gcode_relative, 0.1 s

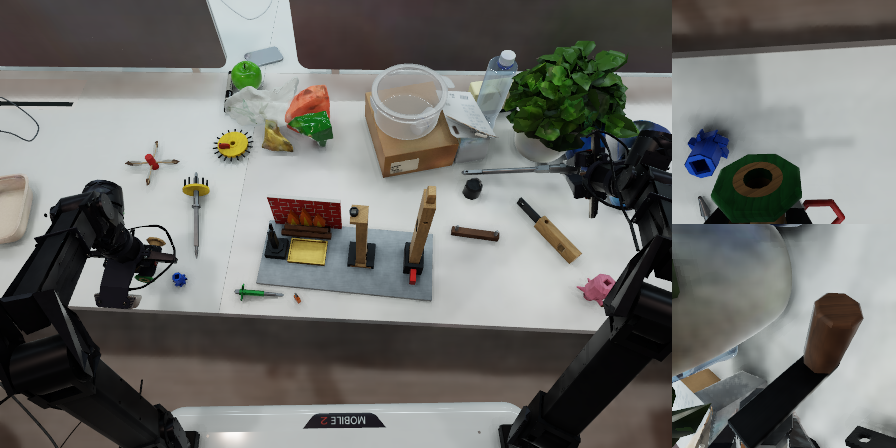R 501 -469 113, 71 15 -69, -68 -10 -72, 22. L 322 391 71, 2 3 -100, 10 99 3, 21. Camera -20 -14 863, 48 3 -88, -2 -100 -4

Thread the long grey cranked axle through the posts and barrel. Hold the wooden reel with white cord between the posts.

T1 G91 G1 X-5.4 Y2.7 Z7.9 A0.5 B-0.6 C0.2 S0.6
T2 G91 G1 X-1.3 Y-15.3 Z3.5 A0.7 B-0.2 C-3.0 S0.0
